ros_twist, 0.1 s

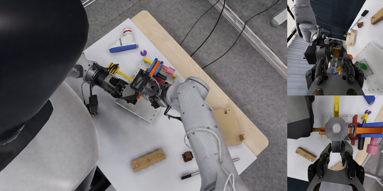R 342 -10 142, -13 47 -87, 95 31 2, 28. L 272 12 197, 29 -96 2, -22 -9 -97, 25. Camera 142 -192 1115, 17 20 -96, 76 -65 0

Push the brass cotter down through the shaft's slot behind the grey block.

right_twist: {linear: {x: 0.004, y: 0.002, z: 0.001}, angular: {x: 0.00, y: 0.00, z: 0.00}}
right_gripper: {position: 0.000}
left_twist: {linear: {x: 0.001, y: 0.001, z: -0.017}, angular: {x: 0.00, y: 0.00, z: 0.00}}
left_gripper: {position: 0.000}
